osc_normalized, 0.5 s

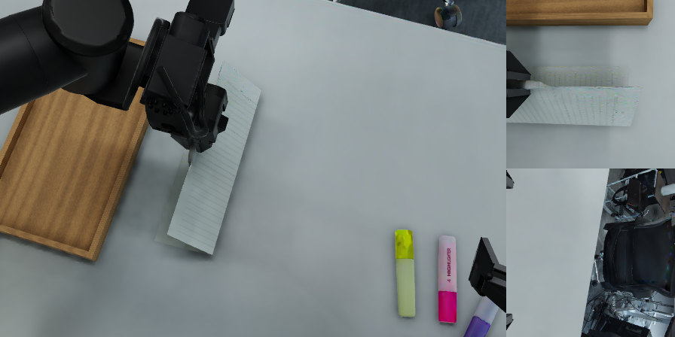R 353 -213 212, 79 16 -59, 19 -98 -2, 107. L 428 177 97, 0 0 -100, -5 -100 0, 9. Camera 171 44 834, 30 7 -95, 21 -98 0

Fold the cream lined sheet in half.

[0.000, 0.000, 0.000, 0.000, 0.000, 0.000, -1.00, 0.021, 0.313, -0.185, -0.005, -0.002, -0.005, 1.00]
